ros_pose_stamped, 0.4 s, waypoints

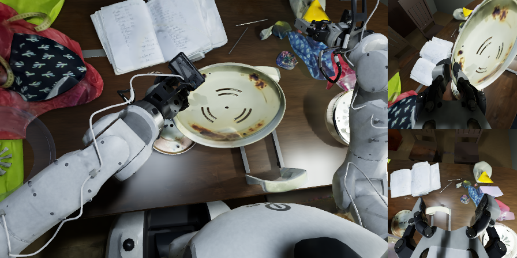R 560 -253 323, 82 10 -56, 14 -99 2, 120. L 415 76 263, 69 -61 -38, -71 -68 -19, 4. Camera 158 205 858, 22 -22 -95, -6 -97 22
right_pose: {position: {x: 0.5603, y: -0.2526, z: 0.3229}, orientation: {x: -0.880, y: -0.066, z: -0.470, w: 0.023}}
right_gripper: {position: 0.1202}
left_pose: {position: {x: 0.4154, y: 0.0757, z: 0.2626}, orientation: {x: 0.741, y: -0.374, z: 0.539, w: 0.143}}
left_gripper: {position: 0.0041}

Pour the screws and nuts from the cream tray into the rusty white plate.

left_pose: {position: {x: 0.4081, y: 0.0199, z: 0.2481}, orientation: {x: 0.827, y: -0.298, z: 0.444, w: 0.174}}
left_gripper: {position: 0.0000}
